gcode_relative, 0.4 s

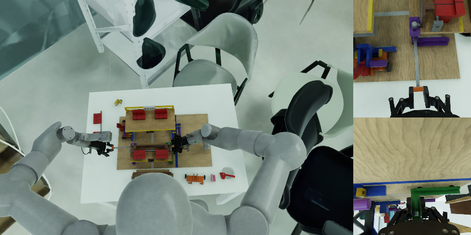R 401 -28 40, 1 70 -71, -100 2 0, 15. L 413 265 59, 0 -57 -82, -100 2 -2, 17. Camera 18 -35 1278, 40 -2 -92, -7 -100 -1

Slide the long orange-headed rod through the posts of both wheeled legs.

T1 G91 G1 X0.0 Y0.0 Z0.0 A0.0 B0.0 C0.0 S0.0
T2 G91 G1 X-0.4 Y-30.8 Z-0.7 A0.0 B0.0 C0.0 S0.0
